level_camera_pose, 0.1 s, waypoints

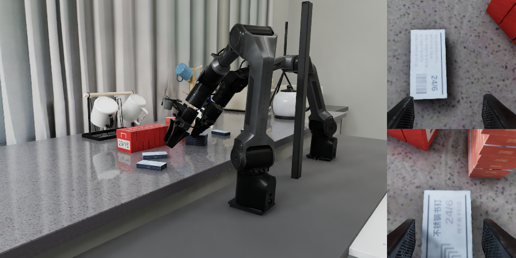R 13 215 1145, -56 81 19, 30 -2 95, 51. L -74 212 991, -55 83 -8, -21 -4 98, 59. Camera 261, 0 17 98, 100 -1 0
R503554536444581519530498595051 L482553498445583492479496598059

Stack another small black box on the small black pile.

R521540548449581529548498588060 L480550493442580485477502597060
